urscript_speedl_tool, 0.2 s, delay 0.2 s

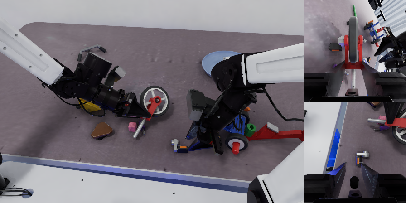R 89 500 413, -53 85 -3, 0 4 100, 34. L -27 499 508, 85 52 -5, 39 -69 -61, 34. Camera 550, -1 66 75, 100 1 0

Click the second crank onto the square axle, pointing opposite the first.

speedl(in_tool([-0.005, 0.003, 0.000, -0.01, -0.01, -0.03]), a=5) # right
rq_move(158) # right
speedl(in_tool([0.000, 0.000, 0.000, 0.00, 0.00, 0.00]), a=5) # left
rq_move(196) # left
